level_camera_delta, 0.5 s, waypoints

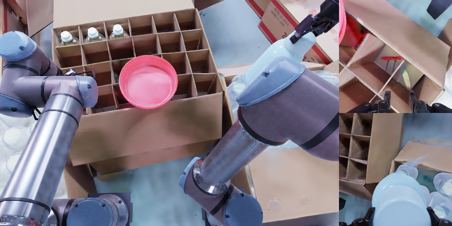R 454 645 519, -29 95 -12, 89 31 33, 80. L -353 757 368, 1 100 9, -65 7 -76, 32. Camera 1291, 1 93 36, 100 -1 0

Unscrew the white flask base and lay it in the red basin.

R453493484471501579472 L638407482550568494510
